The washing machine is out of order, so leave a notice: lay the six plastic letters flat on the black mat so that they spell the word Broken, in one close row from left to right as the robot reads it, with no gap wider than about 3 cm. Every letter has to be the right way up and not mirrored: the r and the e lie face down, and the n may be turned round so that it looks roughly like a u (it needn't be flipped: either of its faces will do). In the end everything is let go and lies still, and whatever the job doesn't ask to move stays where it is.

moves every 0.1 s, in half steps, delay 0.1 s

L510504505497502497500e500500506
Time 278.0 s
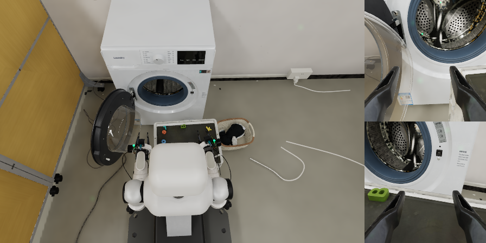C562 R528766376474503597596495526041e539758290 L445765371497502600600508503042e449756289

L535512520488510492500e503498521
L568520537477522488500e504492541
L597522546469532485500e505486559
L616524543458540488500e508478572
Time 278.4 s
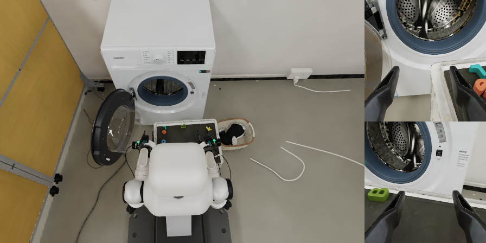C562 R528766376474503597596495526041e539758290 L455769376508515598600500492042e449755295

L621524534453544498500e511470577
L610522522451544507500e511462577
L587518510450542519500e511454575
L557512502452534527500e512450566
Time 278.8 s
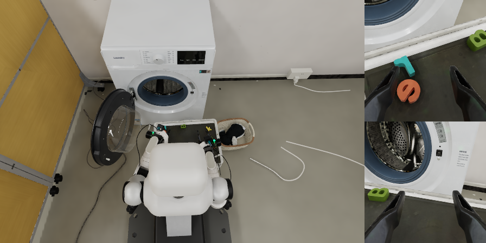C562 R528766376474503597596495526041e539758290 L479775382536550579593492463042e451748310

L527506498459524532500e511450556
L506500498468518530500e509454545
L494496500477510525500e506464532
L493494501487504516500e504478517
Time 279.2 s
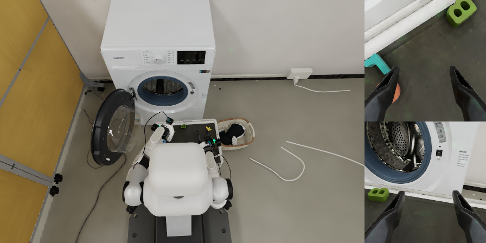C562 R528766376474503597596495526041e539758290 L483777381533577554586498450042e453739321

L498496501497502505500e502492506
hold
hold
hold
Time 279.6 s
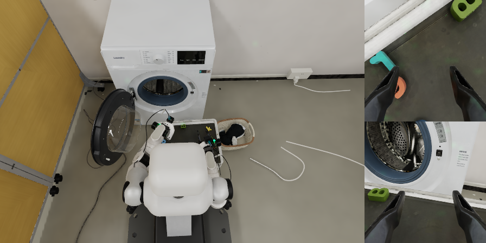C562 R528766376474503597596495526041e539758290 L483776381530581551586500449042e453737323

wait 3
L488502502500506500500e491496502
L464502504500516500500e472490508
L443500507500522503500e457484508
L451498505500516503500e465486506
L476498502e483494501
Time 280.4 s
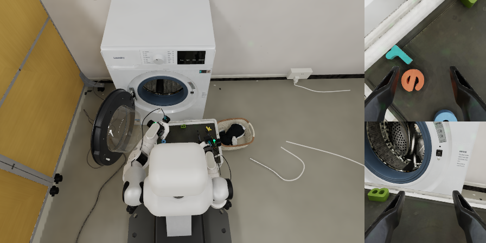C562 R528766376474503597596495526041e539758290 L476776382537581546579500438042e448735324

L493500501
hold
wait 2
L497508500505496496500e498508494
L496524501512486490500e494522484
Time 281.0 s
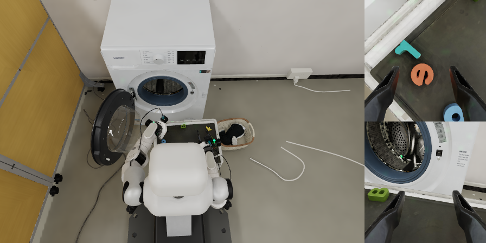C562 R528766376474503597596495526041e539758290 L474776382537580547578500438042e447735324

L493536498517480486500e495532475
L492530497515484490500e495526478
L496514495506492495500e497512490
hold
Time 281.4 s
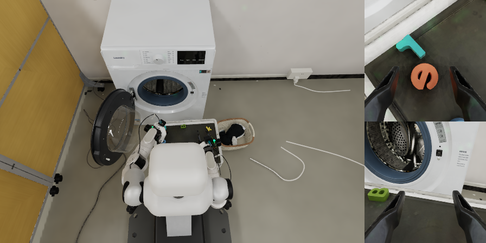C562 R528766376474503597596495526041e539758290 L473781382537572559584500446042e446739320

hold
hold
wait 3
L500502500
L500506500
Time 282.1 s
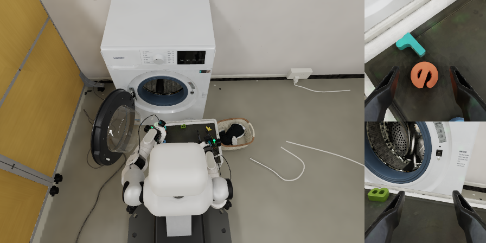C562 R528766376474503597596495526041e539758290 L473782382537572559585500447042e446739320

L500506500
L501506502
L503506500
L503504500
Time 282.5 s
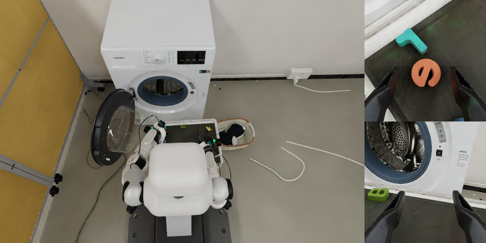C562 R528766376474503597596495526041e539758290 L473783382537572559585499447042e446739320

L501506502
L503506500
L503504500
L501506502
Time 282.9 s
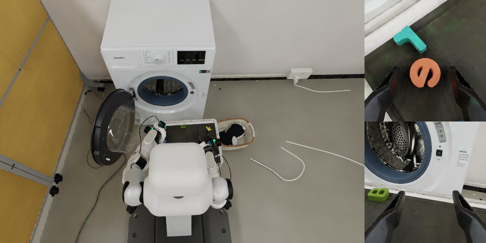C562 R528766376474503597596495526041e539758290 L473785382537572559585499447042e447739320

L501506502
L503504500
hold
L503502500
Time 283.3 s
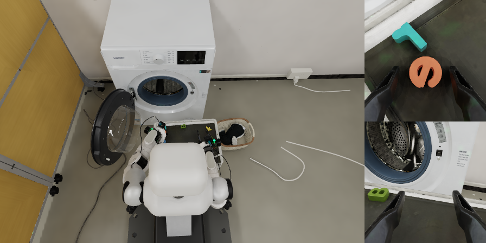C562 R528766376474503597596495526041e539758290 L473786382537572559585499447042e448739321

L501504502
L501502502
L500500500
hold
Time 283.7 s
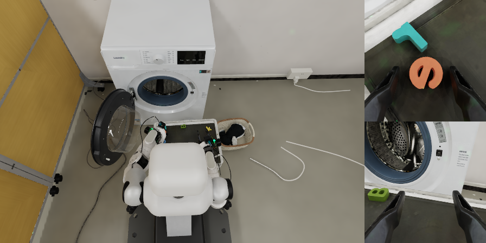C562 R528766376474503597596495526041e539758290 L473786382537572559585499447042e449739321

hold
hold
L500500500500500500476
L500500500500500500477
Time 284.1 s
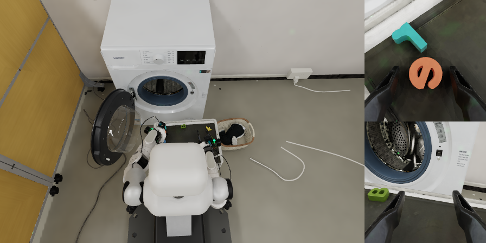C562 R528766376474503597596495526041e539758290 L473786382537572559585499447036e449739321

L500500500500500500488
L500500500500500500494
L500500500500500500495
L500500500500500500495
L500488500500500500505
L500476500
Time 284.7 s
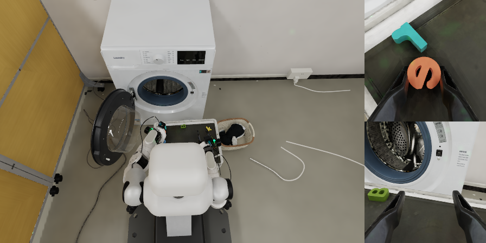C562 R528766376474503597596495526041e539758290 L473786382537572559585500447024e448739321

L505470493
L511468485
L508482491
L502496499
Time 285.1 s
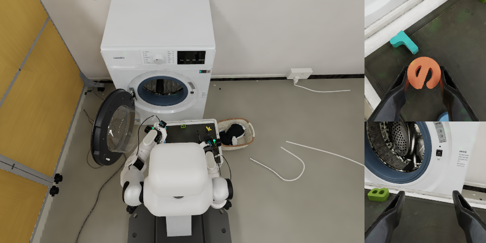C562 R528766376474503597596495526041e539758290 L474780380537572559585500447024e444740318

hold
hold
L497496503496492495500e501500502
L495490507488478486500e505498503
L495482510474462472500e508496506
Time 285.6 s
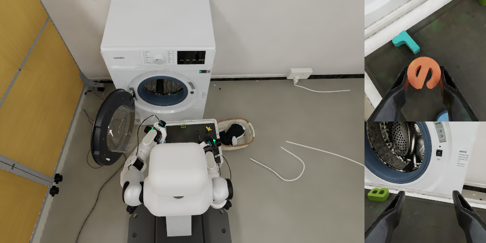C562 R528766376474503597596495526041e539758290 L474780380536572559587496451024e444740319

L500474506459450458500e513492510
L510468499448446445500e513492510
L525460489439450431500e515492511
L541446481434460422500e516492510
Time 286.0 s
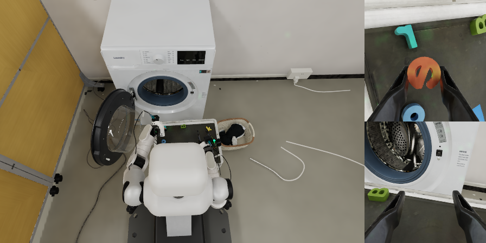C562 R528766376474503597596495526041e539758290 L474774380543577546589454494024e446739320

L550432476433472415500e515492508
L549420477440484414500e513492510
L540418482451492424500e512492508
L528428487464498439500e510494505
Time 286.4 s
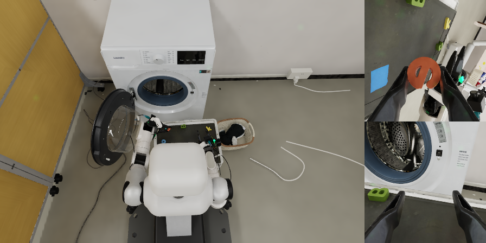C562 R528766376474503597596495526041e539758290 L484760375580556523544420540024e449737322

L515454493480500462500e505496503
L507482499493500485500e504498502
L503496500
hold
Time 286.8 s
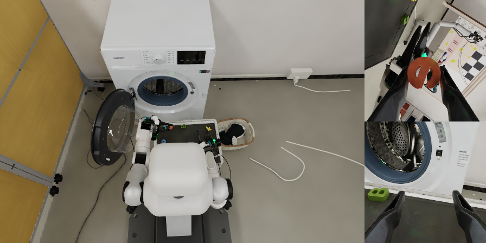C562 R528766376474503597596495526041e539758290 L487752373591538517525418552024e450737323

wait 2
R497496503503498497500e500500503
R485482510508494491500e505498512
R469462519516490481500e509496523
R453446525526486472500e514492535
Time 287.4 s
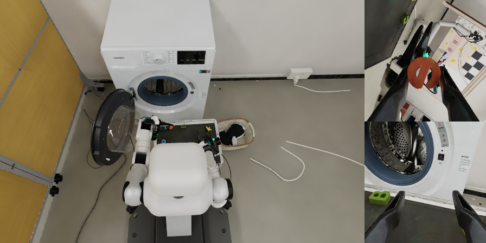C562 R525764378472501596595489528041e540757292 L487752373591538517525418552024e450737323

R440430525537480463500e516488544
R429422521545478454500e520482551
R422416514551476449500e522476557
R418418502557474444500e524470559
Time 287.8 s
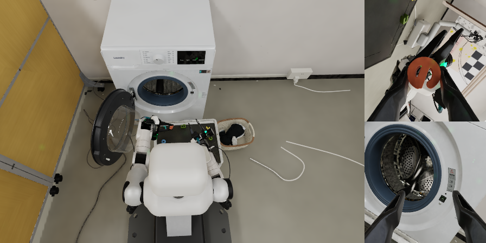C562 R512749382456485588582453533041e543754301 L487752373591538517525418552024e450737323

R419424488566472439500e525462560
R421436475570470435500e528454558
R429454469572470433500e528448555
R442476463571470432500e527444550
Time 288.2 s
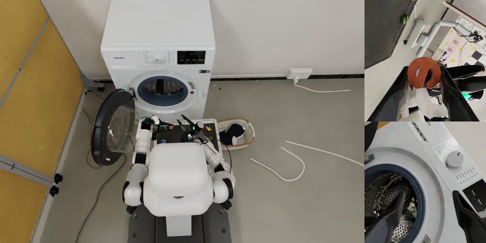C562 R494734378428473564543410511041e549746313 L487752373591538517525418552024e450737323

R460496463569470430500e529440543
R480514464567468430500e528438536
R501528470561470432500e527438529
R520536480553474436500e525442520
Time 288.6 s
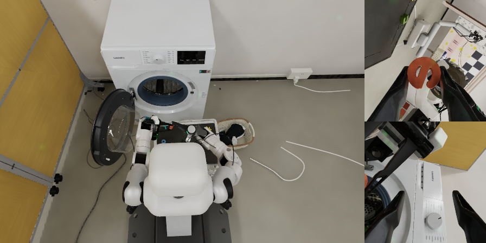C562 R487735370406492534496406466041e555734322 L487752373591538517525418552024e450737323

R535540489546476440500e523446515
R544538496539480443500e519450510
R550534500531484450500e518456506
R547526502523488462500e514466501
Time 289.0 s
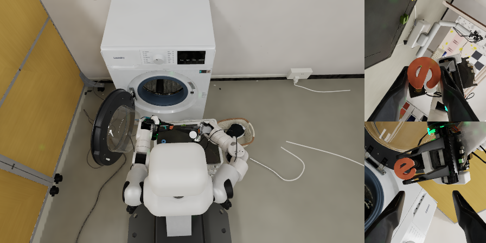C562 R494744367405525520468430436041e559723325 L487752373591538517525418552024e450737323

R538518504515492471500e510476499
R524510503509494482500e506486500
R510502502503498495500e503494500
hold
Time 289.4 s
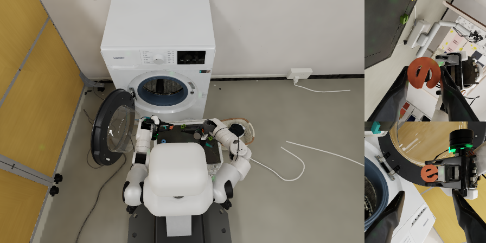C562 R501747368410540517461443428041e561719325 L487752373591538517525418552024e450737323

hold
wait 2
R484506506e488504508
R447518519e454514523
R419528522e428520530
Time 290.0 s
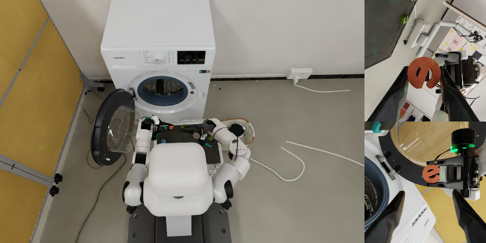C562 R498748369410540518461443428041e559719326 L487752373591538517525418552024e450737323

R429522513e439516521
R469510503e472506508
R493502501
hold
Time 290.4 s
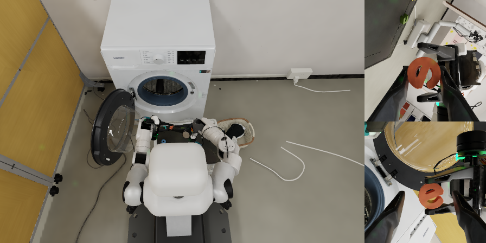C562 R488752372410540518461443428041e549722330 L487752373591538517525418552024e450737323

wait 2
R496500501502500499500
R494498502
R494496502
R493498501503500497500
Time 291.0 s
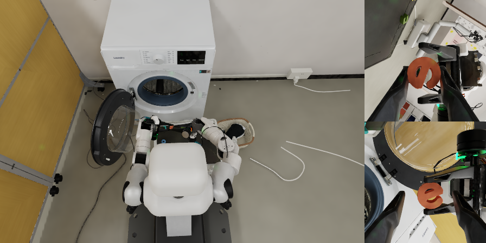C562 R487751372410540518461444427041e549721330 L487752373591538517525418552024e450737323

R493498501
R493498501
R494500502
R494500502
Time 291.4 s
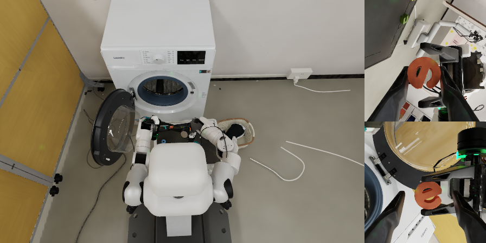C562 R486751372411541519460445427041e548721330 L487752373591538517525418552024e450737323

R493500504
R493500504
R493500504
R493500504
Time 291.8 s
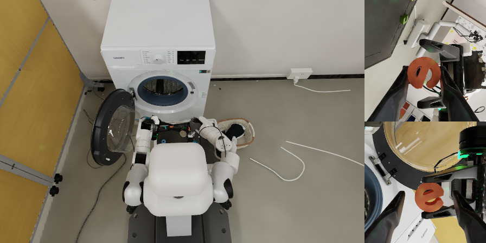C562 R484751373411541519460445427041e546721331 L487752373591538517525418552024e450737323

R493500501
hold
hold
hold
